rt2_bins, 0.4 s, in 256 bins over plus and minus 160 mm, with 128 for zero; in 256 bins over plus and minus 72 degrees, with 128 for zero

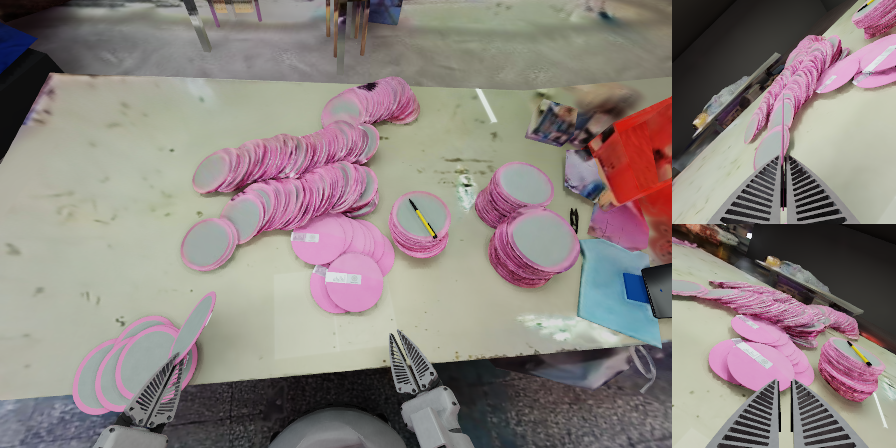R 536 -189 142, 92 12 -37, 27 -88 39, 12. L 559 273 163, 91 -24 -33, -40 -66 -64, 2. Base. Camera 521 -37 777, 44 -8 -89, -14 -99 2

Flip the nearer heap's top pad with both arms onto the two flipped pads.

0 128 127 128 128 128 128 229 97 205 97 183 114 109 255 128 128 128
